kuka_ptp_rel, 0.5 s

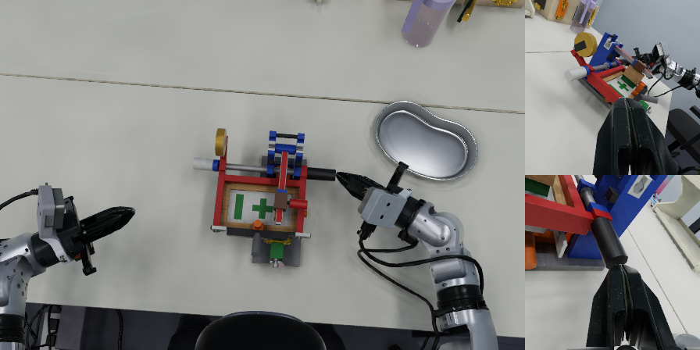R joints -23 -46 17 14 16 -20 43, 327 -110 77, 52 82 -23, 79 -37 49, 0. L joints 6 67 9 5 -76 21 -71, 239 201 141, 46 -89 -2, -76 -41 51, 0. Camera 68 2 925, 29 1 -96, 5 -100 0

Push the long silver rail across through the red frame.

R: PTP_REL {A1 0.28, A2 -0.49, A3 -1.35, A4 2.60, A5 0.94, A6 -2.54, A7 2.44}
